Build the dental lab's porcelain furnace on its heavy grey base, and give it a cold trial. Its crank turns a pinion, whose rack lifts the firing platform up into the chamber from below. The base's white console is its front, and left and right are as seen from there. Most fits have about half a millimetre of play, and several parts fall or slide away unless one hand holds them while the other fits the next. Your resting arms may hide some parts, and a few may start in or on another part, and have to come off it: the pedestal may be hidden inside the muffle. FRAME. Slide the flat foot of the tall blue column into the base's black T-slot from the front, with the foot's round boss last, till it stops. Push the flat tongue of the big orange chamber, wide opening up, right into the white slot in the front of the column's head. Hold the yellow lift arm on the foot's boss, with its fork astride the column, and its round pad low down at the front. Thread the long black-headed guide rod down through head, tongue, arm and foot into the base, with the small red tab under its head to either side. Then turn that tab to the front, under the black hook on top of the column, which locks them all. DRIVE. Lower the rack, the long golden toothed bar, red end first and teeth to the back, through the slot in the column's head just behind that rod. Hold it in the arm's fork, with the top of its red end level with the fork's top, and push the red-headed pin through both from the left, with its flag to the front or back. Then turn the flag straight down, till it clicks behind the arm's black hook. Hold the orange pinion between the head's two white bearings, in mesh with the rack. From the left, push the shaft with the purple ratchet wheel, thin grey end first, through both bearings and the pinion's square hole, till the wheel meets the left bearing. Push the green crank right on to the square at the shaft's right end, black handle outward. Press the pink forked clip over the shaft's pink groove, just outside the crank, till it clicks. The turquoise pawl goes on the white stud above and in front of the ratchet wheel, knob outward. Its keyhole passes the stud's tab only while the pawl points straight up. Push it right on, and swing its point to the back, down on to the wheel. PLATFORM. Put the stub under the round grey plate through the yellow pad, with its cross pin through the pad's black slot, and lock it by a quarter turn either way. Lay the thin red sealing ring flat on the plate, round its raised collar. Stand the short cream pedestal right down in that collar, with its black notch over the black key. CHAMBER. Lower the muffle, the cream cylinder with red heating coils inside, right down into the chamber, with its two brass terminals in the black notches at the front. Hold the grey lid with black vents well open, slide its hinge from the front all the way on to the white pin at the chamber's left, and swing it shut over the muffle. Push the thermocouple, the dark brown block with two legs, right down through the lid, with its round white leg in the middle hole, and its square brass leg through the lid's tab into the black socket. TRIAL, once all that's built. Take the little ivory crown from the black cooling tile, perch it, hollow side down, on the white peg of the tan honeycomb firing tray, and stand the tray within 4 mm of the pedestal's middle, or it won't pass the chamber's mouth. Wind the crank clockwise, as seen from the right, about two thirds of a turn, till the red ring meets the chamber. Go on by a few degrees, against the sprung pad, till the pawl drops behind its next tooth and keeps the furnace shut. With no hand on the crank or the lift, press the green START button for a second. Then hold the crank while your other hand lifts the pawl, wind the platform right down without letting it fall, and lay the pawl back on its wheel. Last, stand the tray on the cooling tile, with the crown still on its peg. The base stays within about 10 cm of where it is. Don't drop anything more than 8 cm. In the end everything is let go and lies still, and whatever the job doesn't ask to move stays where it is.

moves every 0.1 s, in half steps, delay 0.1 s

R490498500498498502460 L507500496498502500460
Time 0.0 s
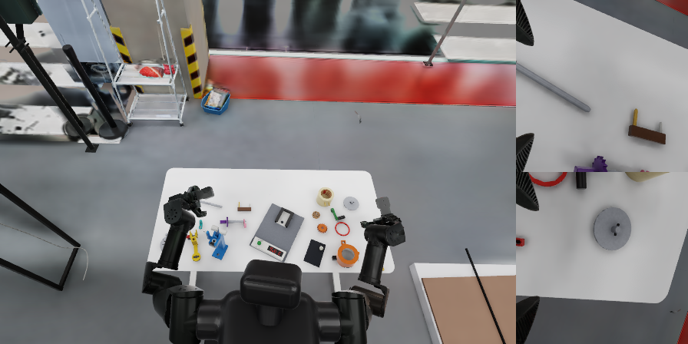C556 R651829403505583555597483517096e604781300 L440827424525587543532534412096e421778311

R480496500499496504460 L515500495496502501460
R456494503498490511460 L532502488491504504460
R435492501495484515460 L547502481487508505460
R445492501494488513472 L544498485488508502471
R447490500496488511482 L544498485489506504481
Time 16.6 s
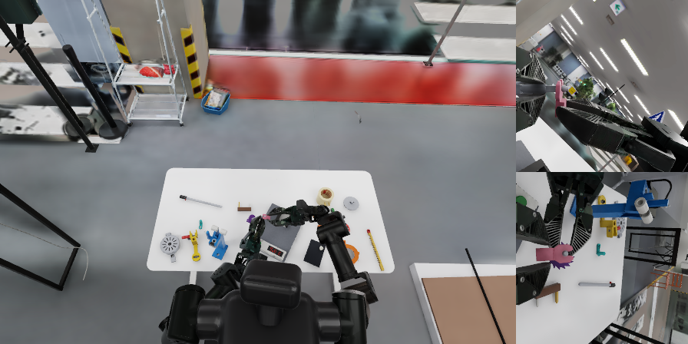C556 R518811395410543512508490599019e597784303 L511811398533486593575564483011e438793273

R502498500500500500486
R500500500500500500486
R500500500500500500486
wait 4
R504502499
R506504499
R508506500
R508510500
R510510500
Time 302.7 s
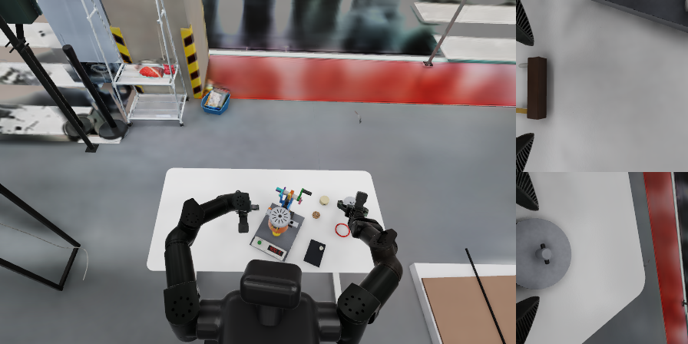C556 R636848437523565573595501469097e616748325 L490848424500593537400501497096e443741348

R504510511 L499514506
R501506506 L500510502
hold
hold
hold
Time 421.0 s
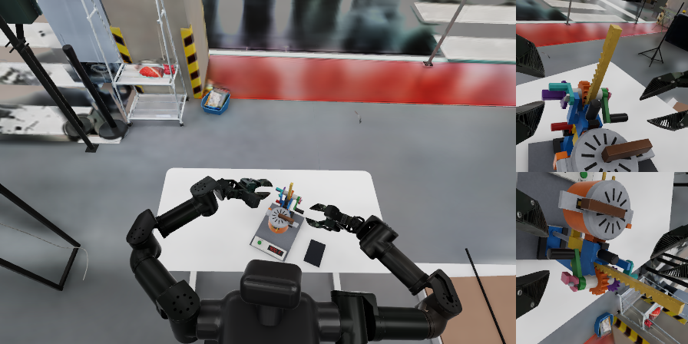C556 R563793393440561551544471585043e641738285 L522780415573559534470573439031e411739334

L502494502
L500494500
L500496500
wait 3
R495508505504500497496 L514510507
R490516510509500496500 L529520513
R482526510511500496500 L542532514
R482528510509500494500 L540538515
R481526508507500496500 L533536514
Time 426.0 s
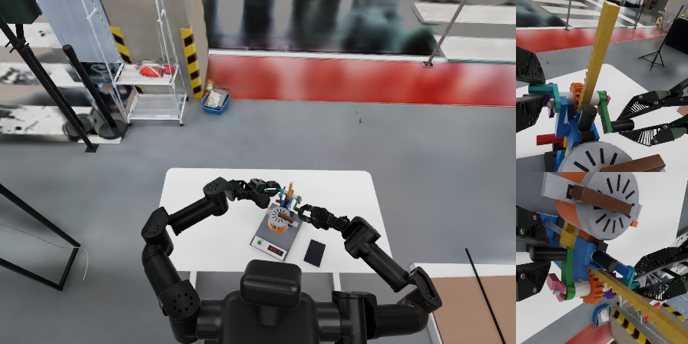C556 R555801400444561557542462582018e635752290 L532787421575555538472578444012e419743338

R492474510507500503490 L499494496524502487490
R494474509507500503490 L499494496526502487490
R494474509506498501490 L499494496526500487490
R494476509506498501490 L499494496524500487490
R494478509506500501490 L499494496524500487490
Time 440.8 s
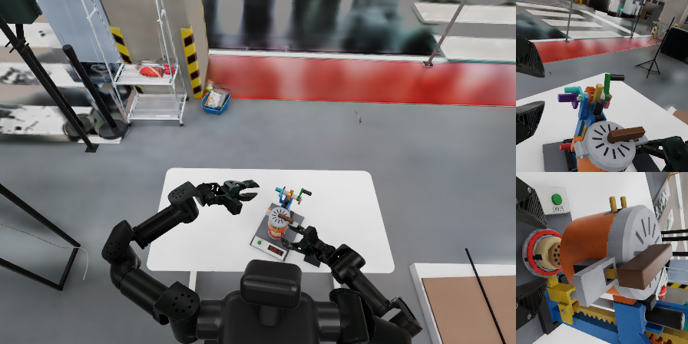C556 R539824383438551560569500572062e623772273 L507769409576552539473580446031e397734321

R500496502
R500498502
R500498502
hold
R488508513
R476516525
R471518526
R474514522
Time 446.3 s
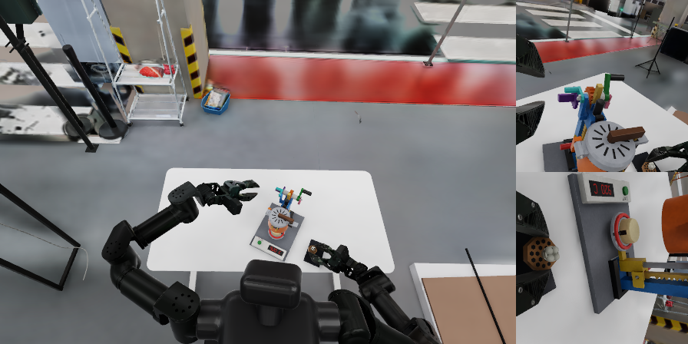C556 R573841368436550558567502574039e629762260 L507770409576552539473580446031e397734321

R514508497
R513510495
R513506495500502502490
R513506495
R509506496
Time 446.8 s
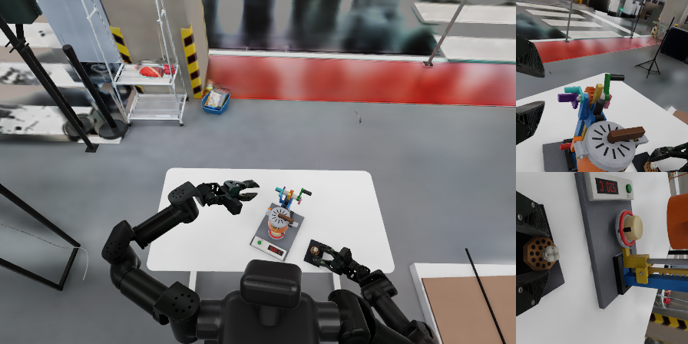C556 R576843367436549559568501573039e628763258 L507770409576552539473580446031e397734321

R504502499
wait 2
R502500502
R502502502
R500506502
R500508500
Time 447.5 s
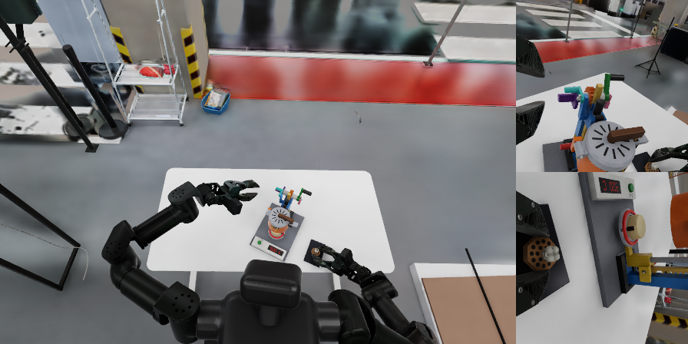C556 R577844367436549559569502573039e628763258 L507770409576552539473580446031e397734321

R498510498
R498512498
R498512498
R498512498
R500500500
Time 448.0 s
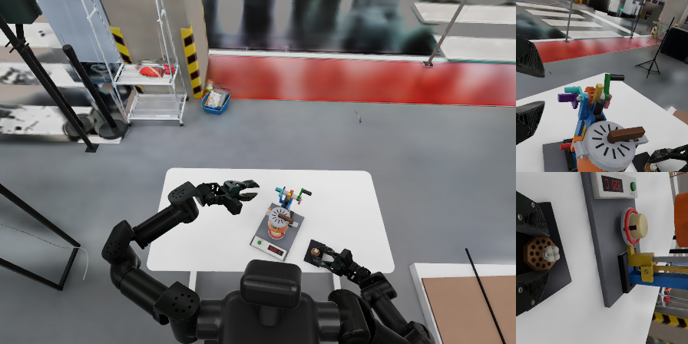C556 R577845367436548560569501573039e627765258 L507770409576552539473580446031e397734321

R500500500500500500490
hold
hold
hold
hold
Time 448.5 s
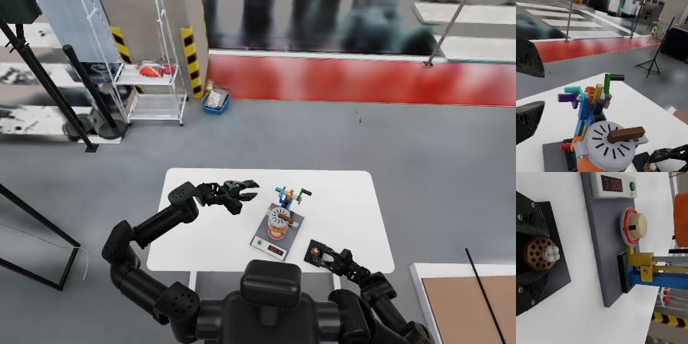C556 R577845367436548560569501573039e627765258 L507770409576552539473580446031e397734321

R500504498
R500508498
R500508498
R500506498
R501506496
R501508496
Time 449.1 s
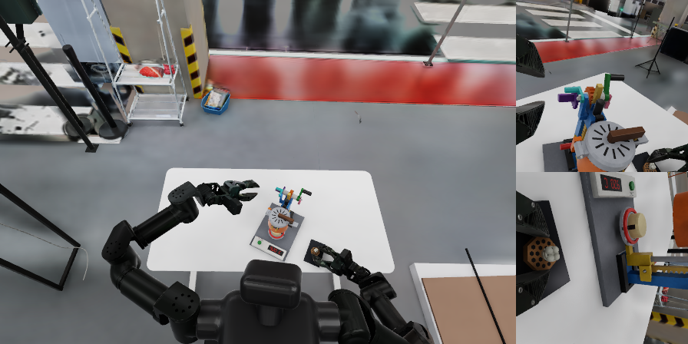C556 R577845368436547560569501573039e626765258 L507770409576552539473580446031e397734321

R501506496
R501506496
R501506496
R501506496
R502506498498500500528
R502506498498500500528
R500502498500500500524
R502500500500500500511
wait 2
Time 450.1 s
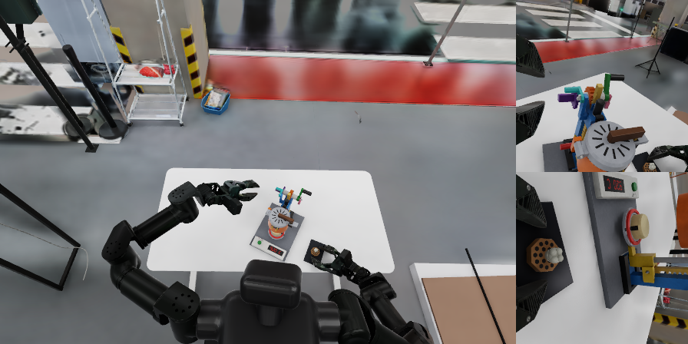C556 R577846367435548560568501573065e626766258 L507770409576552539473580446031e397734321

hold
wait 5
R505494495500500500530
R512490489500500500530
R528478476500500500524
R540468464500500500510
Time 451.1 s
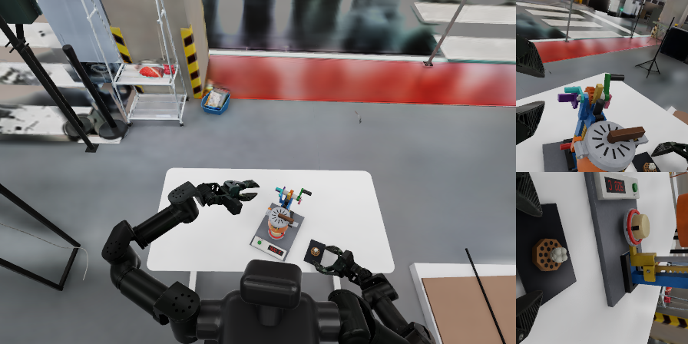C556 R579845365436548560569502573091e628763257 L507770409576552539473580446031e397734321

R529478472
R525462473502498498500
R533432469
R537416468
R528416468e511430453
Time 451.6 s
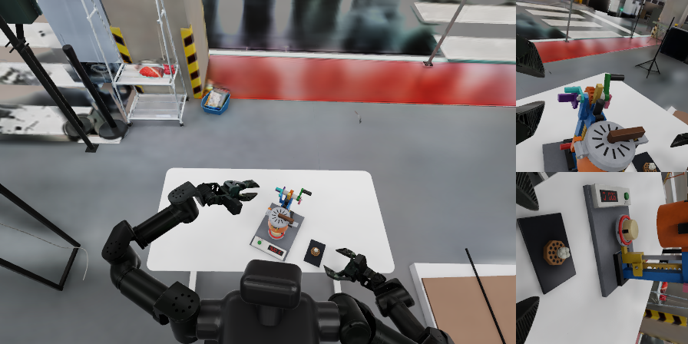C556 R588833358436547560569501573097e633751252 L507770409576552539473580446031e397734321

R510450480e499466465
R504486491
hold
hold
R498496502
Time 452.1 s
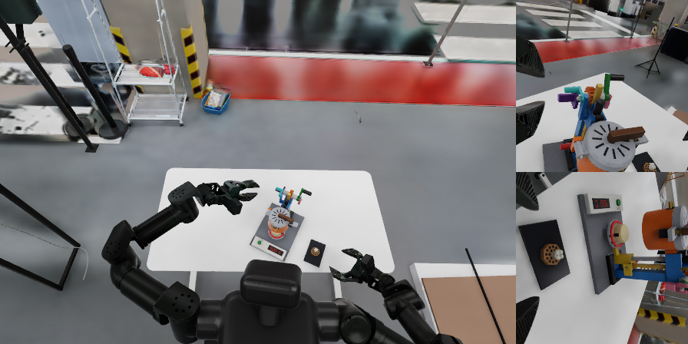C556 R591825355436548559568501573097e635743247 L507770408576552539473580446031e397734321

R498496502
hold
hold
hold
hold
hold
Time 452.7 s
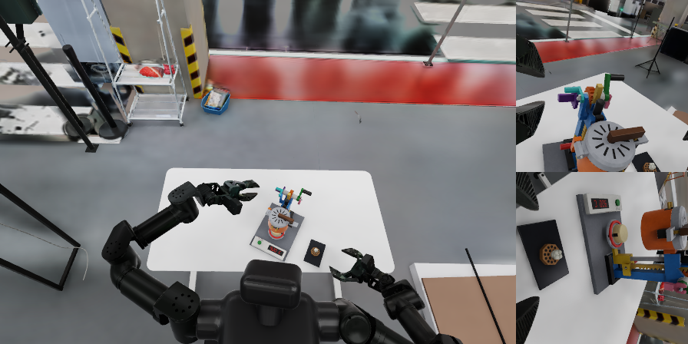C556 R590824355435548559568501573097e635743247 L507770408576552539473580446031e397734321

hold
hold
hold
hold
hold
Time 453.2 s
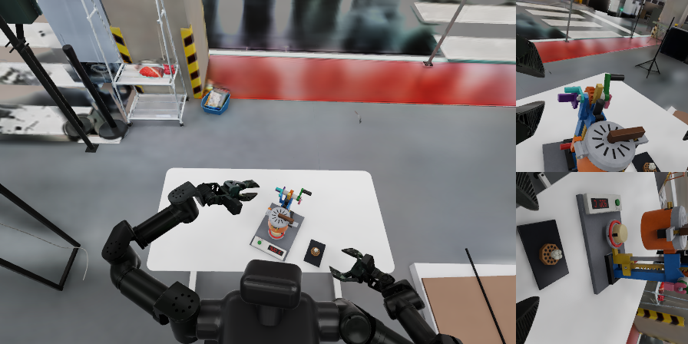C556 R590824355435548560568501573097e635743247 L507770408576552539473580446031e397734321

hold
hold
hold
hold
hold
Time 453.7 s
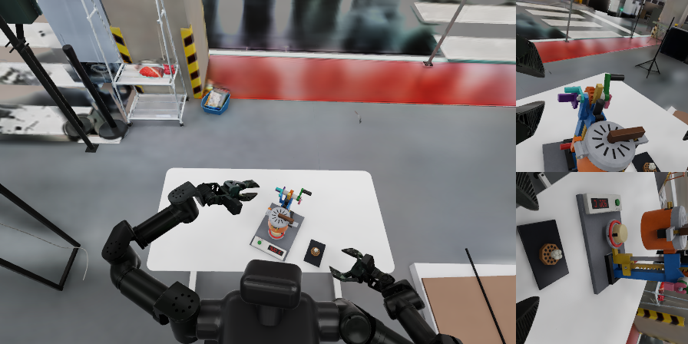C556 R590824355435548560568501573097e635743247 L507770408576552539473580446031e397734321

done
